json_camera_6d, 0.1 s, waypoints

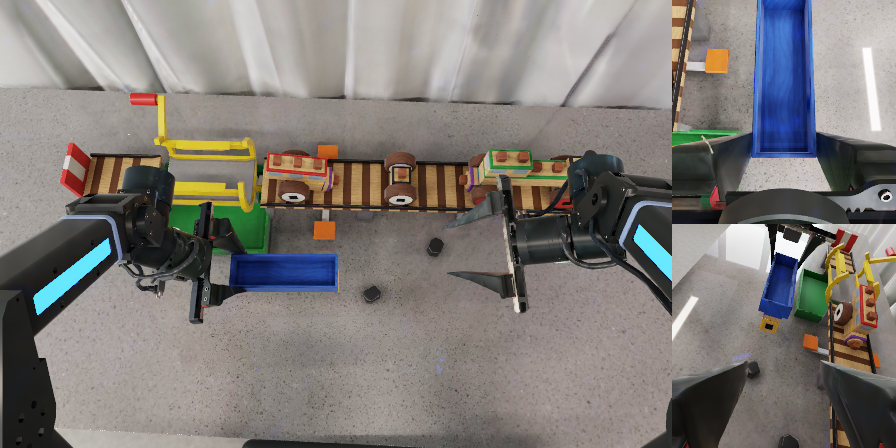R 156 35 656, -85 14 51, -11 -99 8, 57. L -142 73 740, 54 30 78, -1 94 -35, 52. Camera 845, -1 -33 -94
{"right": {"position": [0.156, 0.035, 0.656], "rotation": [-0.517, -0.006, -0.856, -0.113, -0.991, 0.076], "gripper": 0.057}, "left": {"position": [-0.142, 0.073, 0.740], "rotation": [0.839, -0.186, -0.511, -0.007, 0.936, -0.352], "gripper": 0.052}}

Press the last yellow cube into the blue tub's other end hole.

{"right": {"position": [0.160, 0.035, 0.654], "rotation": [-0.518, -0.016, -0.855, -0.112, -0.990, 0.086], "gripper": 0.058}, "left": {"position": [-0.168, 0.087, 0.762], "rotation": [0.855, -0.187, -0.484, -0.007, 0.929, -0.371], "gripper": 0.011}}
